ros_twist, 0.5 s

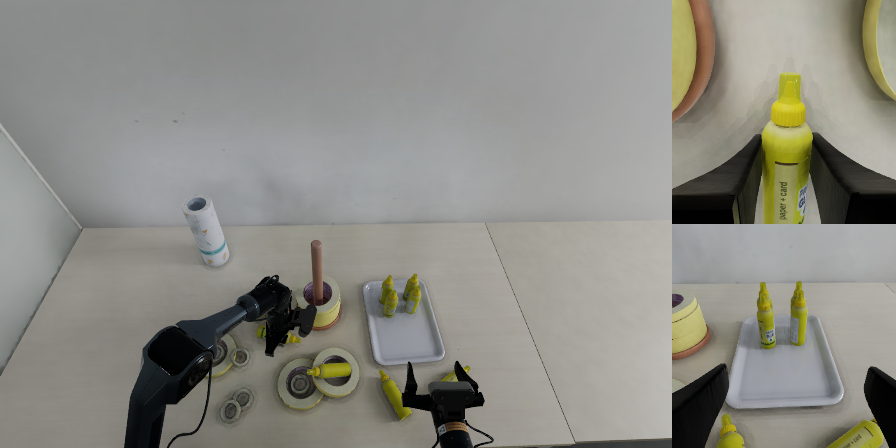R 181 -297 162, 96 -3 -27, -3 -100 0, 100. L 331 56 22, 0 0 -100, -97 25 0, 32. Camera -92 -54 963, 66 -4 -75, -4 -100 2

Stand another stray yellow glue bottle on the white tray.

right_twist: {linear: {x: 0.000, y: 0.000, z: 0.000}, angular: {x: 0.00, y: 0.00, z: 0.00}}
right_gripper: {position: 0.100}
left_twist: {linear: {x: -0.082, y: -0.113, z: 0.135}, angular: {x: -0.54, y: -0.29, z: 0.27}}
left_gripper: {position: 0.000}
